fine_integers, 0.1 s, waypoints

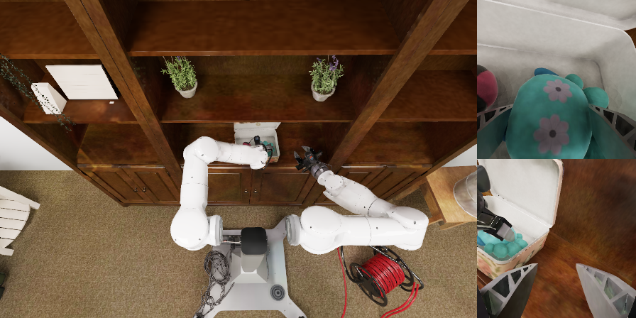R 476 -268 147, 86 34 -37, 46 -83 32, 45. L 564 -76 36, 64 -15 -76, 4 -97 23, 70. Camera -187 41 1264, 49 1 -87, 0 -100 -1
47576,-26786,14680,-24194,-9140,-17542,4549,56428,-7616,3645,27603,1777,9847,6975

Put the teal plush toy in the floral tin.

47582,-26764,14698,-24188,-9045,-17535,4540,56595,-7502,3684,27570,1715,10098,2958
